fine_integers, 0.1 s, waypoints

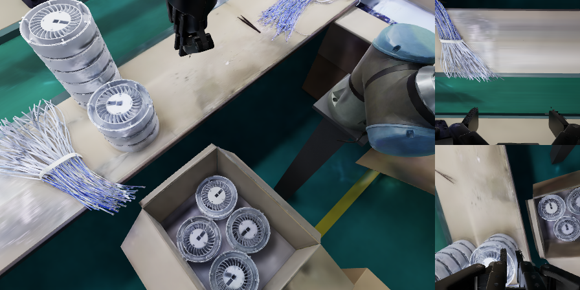R 271 -124 344, 26 5 -97, -94 25 -24, 12. L 373 520 529, 49 0 -87, 0 100 0, 88. Camera -39 80 691, 32 -30 -90, -68 -74 1
27143,-12438,34389,-17850,22882,-1793,1244,37326,51995,52851,-5,26349,-67,8760

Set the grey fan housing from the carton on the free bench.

25284,-5925,30220,-20833,20999,-2125,1275,37325,51995,52850,-5,26349,-67,8760
